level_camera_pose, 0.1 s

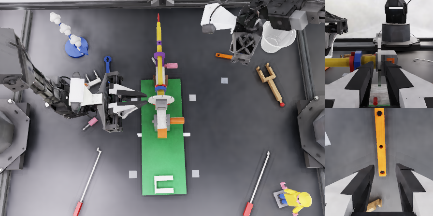R 211 741 398, 0 100 2, 23 -2 97, 24. L -58 688 227, 97 -22 3, 3 0 -100, 12. Camera 800, -1 96 29, 100 1 0
R553685349500600502523498597024 L486672307597478503503500400012

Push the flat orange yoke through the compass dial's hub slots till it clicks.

R552685349501600501520499598025 L486672307597478503503500400013
